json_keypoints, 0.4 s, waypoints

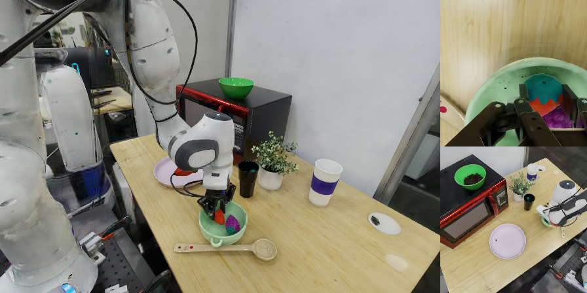R 416 -82 40, 0 1 -100, 100 -6 0, 40. Camera 58 -475 598, 59 63 -50, 74 -68 1
{"arm": {"points": [416.1, -82.3, 159.7, 386.3, -79.7, 39.7, 445.9, -83.4, 39.6]}}

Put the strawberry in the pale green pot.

{"arm": {"points": [420.7, -81.9, 162.8, 384.8, -79.5, 42.6, 457.7, -83.9, 42.9]}}
